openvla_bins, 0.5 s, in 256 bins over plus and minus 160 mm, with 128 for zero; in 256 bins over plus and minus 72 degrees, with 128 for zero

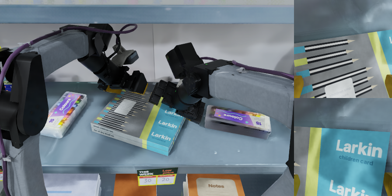R 73 28 747, -19 29 94, 91 41 6, 93. L -51 -23 779, 55 48 68, 76 4 -64, 92. Camera 510, 0 -80 -60

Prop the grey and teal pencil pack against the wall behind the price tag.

128 126 130 128 129 128 255 126 128 131 127 128 128 254
